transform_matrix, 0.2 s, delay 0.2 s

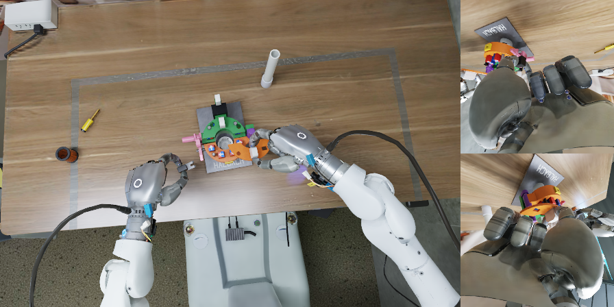R 458 -45 158, -2 62 -78, -100 -6 -2, 24, tips -54 -144 235, -53 -176 234, -27 -142 136, -6 -143 132, 16 -145 128. L 440 143 138, 24 -46 -86, 92 40 5, 12, tips -44 158 223, -44 178 224, -21 153 128, -1 156 123, 20 157 118. Camera 347 29 888, 16 -2 -99, -11 -99 0
right matrix: 0.056 -0.998 -0.020 0.458 -0.782 -0.056 0.621 -0.045 -0.621 -0.019 -0.783 0.158; gripper: 0.024; thumb: -0.054 -0.144 0.235; index: -0.053 -0.176 0.234; middle: -0.027 -0.142 0.136; ring: -0.006 -0.143 0.132; little: 0.016 -0.145 0.128
left matrix: -0.318 0.917 0.240 0.440 0.798 0.395 -0.456 0.143 -0.513 0.046 -0.857 0.138; gripper: 0.012; thumb: -0.044 0.158 0.223; index: -0.044 0.178 0.224; middle: -0.021 0.153 0.128; ring: -0.001 0.156 0.123; little: 0.020 0.157 0.118

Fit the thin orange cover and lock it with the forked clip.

right matrix: 0.072 -0.997 -0.029 0.465 -0.758 -0.074 0.648 -0.005 -0.648 -0.024 -0.761 0.165; gripper: 0.011
left matrix: -0.317 0.918 0.240 0.440 0.797 0.395 -0.456 0.142 -0.513 0.047 -0.857 0.138; gripper: 0.000
